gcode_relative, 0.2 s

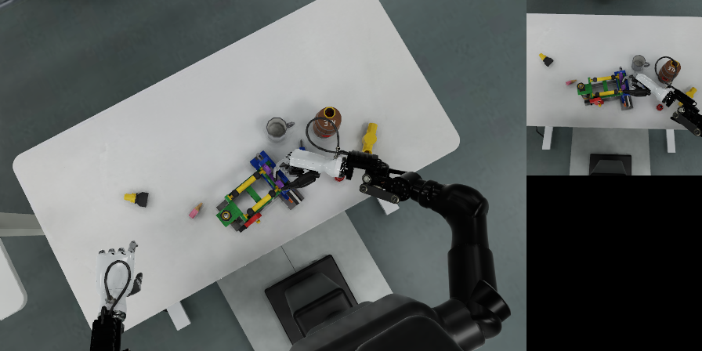R 423 -41 112, -20 97 10, 98 20 1, 22, tips -67 135 178, -67 173 195, -65 125 143, -84 131 131, -103 137 120. L 417 345 254, 4 -38 -93, 92 -35 18, 62, tips 38 100 195, 39 191 208, 45 124 155, 66 127 146, 87 134 139. Camera 343 54 1395, 9 -5 -99, -48 -88 0

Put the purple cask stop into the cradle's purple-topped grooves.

T1 G91 G1 X0.0 Y-0.3 Z0.0 A-0.1 B0.1 C0.0 S0.0
T2 G91 G1 X0.0 Y0.0 Z0.0 A0.0 B0.0 C0.0 S66.9
